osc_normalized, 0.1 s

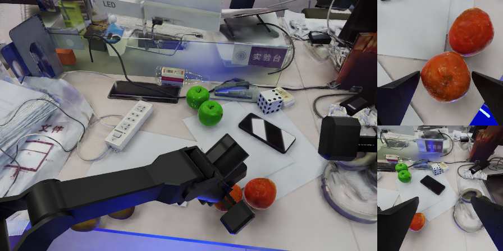R 356 -301 281, 77 2 -63, 4 -100 1, 85. L 332 -100 50, 32 -39 -86, -78 -63 0, 85. Camera 67 -37 600, 65 6 -75, 10 -100 0

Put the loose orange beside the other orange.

[0.000, 0.000, 0.000, 0.000, 0.000, 0.000, -1.00, -0.033, 0.039, 0.108, -0.005, -0.005, 0.001, -1.00]
